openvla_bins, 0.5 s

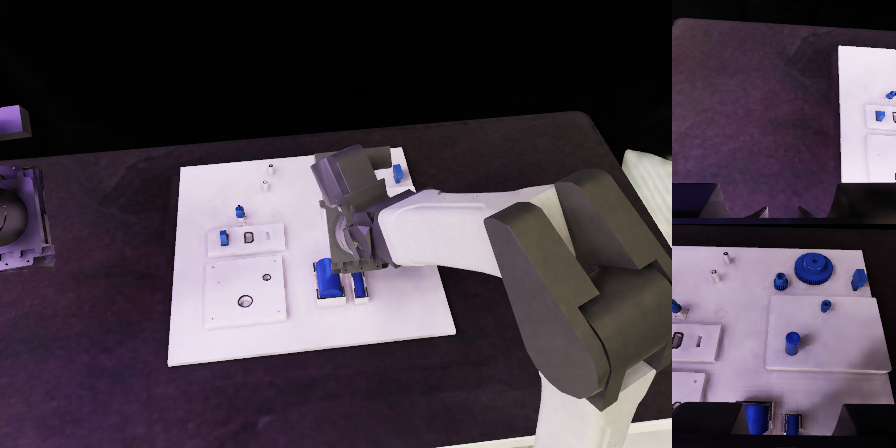R 25 53 866, -9 0 100, 99 -11 9, 21. L -333 43 699, -13 7 99, 98 -16 14, 25. Camera 731, -1 -68 -73

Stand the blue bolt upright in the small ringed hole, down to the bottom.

139 89 155 126 121 119 100 128 128 128 128 128 128 86
